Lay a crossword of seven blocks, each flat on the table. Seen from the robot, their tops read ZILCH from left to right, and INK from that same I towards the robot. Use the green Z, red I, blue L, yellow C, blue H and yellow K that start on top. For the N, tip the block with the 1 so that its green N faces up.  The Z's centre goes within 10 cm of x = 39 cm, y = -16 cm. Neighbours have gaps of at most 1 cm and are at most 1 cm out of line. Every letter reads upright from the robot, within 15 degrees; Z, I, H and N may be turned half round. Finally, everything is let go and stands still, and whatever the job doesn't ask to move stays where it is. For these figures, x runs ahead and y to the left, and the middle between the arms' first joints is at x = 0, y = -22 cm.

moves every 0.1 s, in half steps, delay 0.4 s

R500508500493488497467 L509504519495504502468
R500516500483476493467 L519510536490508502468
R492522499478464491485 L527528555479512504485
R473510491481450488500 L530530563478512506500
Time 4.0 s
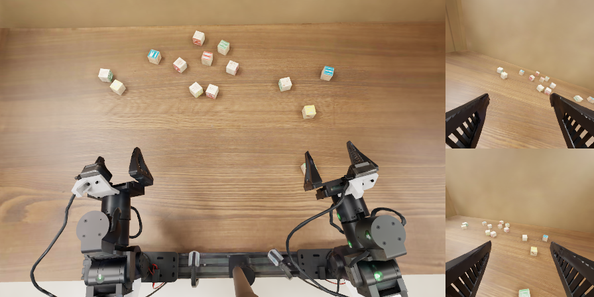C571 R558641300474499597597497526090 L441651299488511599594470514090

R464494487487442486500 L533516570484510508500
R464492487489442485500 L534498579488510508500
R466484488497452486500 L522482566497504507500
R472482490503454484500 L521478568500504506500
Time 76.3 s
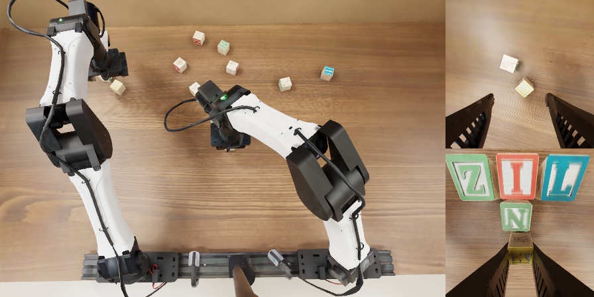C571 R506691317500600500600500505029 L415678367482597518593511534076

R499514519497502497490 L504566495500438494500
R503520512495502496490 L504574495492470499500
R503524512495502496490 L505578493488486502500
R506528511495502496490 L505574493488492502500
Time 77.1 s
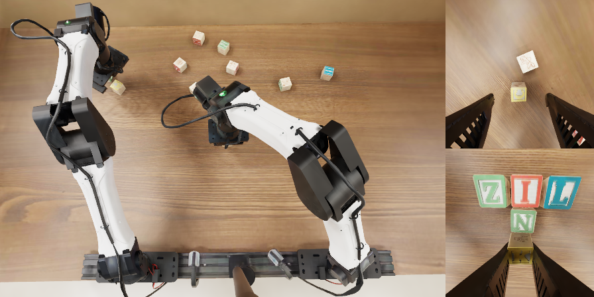C571 R504690320499600501600501507029 L415682367480597516547495588076

L506568490486500503500
L506560492488500503500
L504556491488500503500
L505556489488500503500
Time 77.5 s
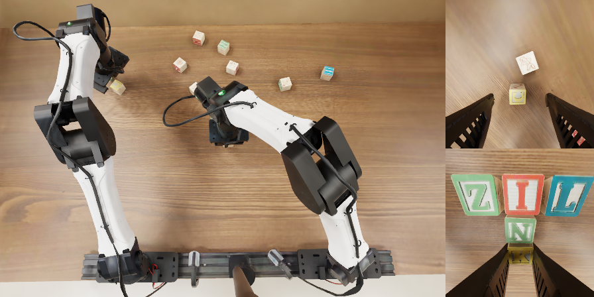C571 R505693321500600499600500506029 L415685367481597515547496588076

L506556490488500503500
L505556489488500503500
L507552488488500503500
L506534492491500501500
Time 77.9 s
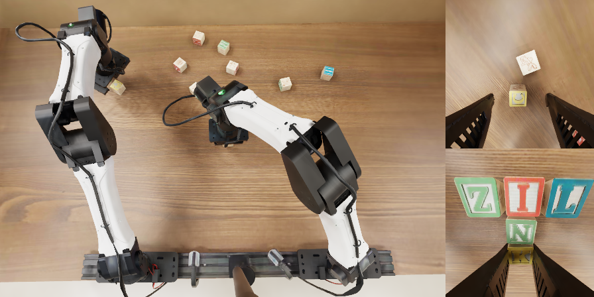C571 R504693321500600499600500506029 L415685367481597515547496588076

L504516495
hold
hold
hold
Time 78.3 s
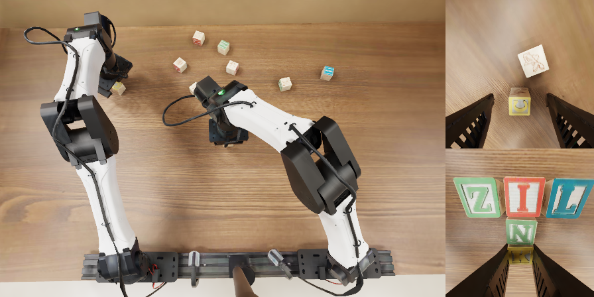C571 R504693321500600499600500506029 L416692366480597510547501588076

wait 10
L499496502
hold
hold
hold
R500500500500500500529 L500500500500500500460
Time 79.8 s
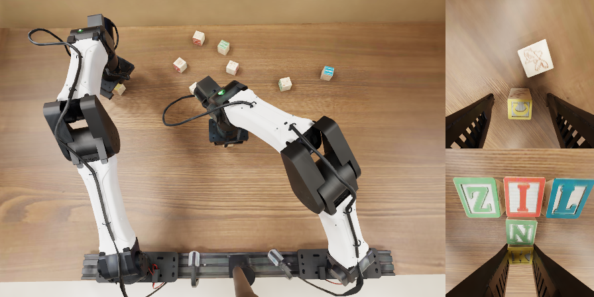C571 R504693321500600499600500506029 L416692366480597510547501588076

R500500500500500500529 L500500500500500500460
R502500501500500500518 L500500500500500500468
L500500500500500500485
L500500500500500500492
L500500500500500500493
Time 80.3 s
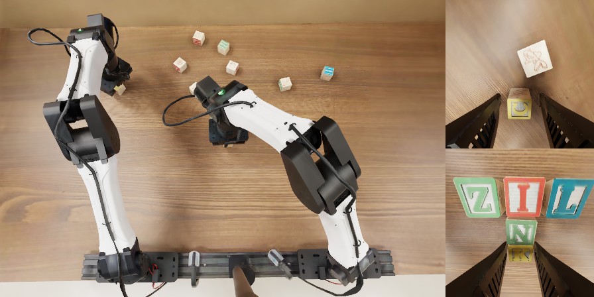C571 R504693321500600499600500506057 L416692366480597510547501588037

L500500500500500500493
R500470500503500503500 L502468501504500502490
R500438500507500505500 L502436501507500503490
R498412504513500510500 L520418498514516502490
R495386513519500517500 L541402500520532500490
R503394523522502516500 L568402492520542498490
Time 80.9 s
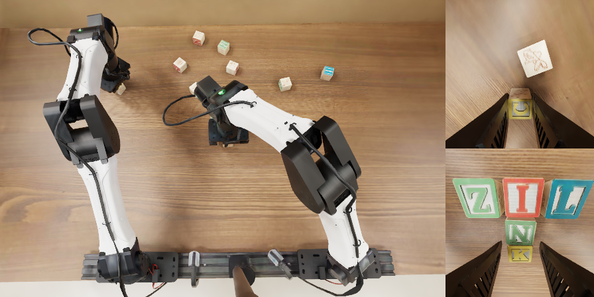C571 R505693321500600499600500506058 L416692366480597509547501588029

R517422527517504511500 L587418489517546496490
R524450525512504507500 L588446481510544496490
R531462524509504504500 L591468475504540495490
R535462525512502503500 L590474473504538495490
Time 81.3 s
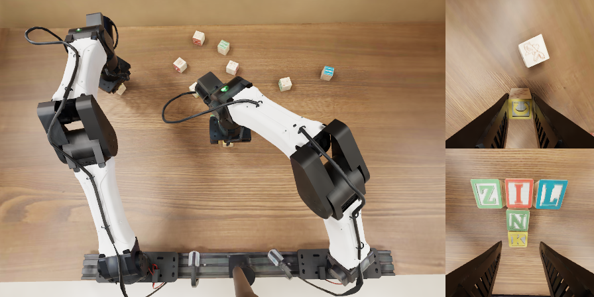C571 R505683321497600503600502505058 L420685365481597516554497584029

R539460527512502503500 L591470475507538494490
R531464519512502503500 L571464482509530495490
R535468521511502500500 L571464482509530495490
R540472523511502500500 L576466480507530494490
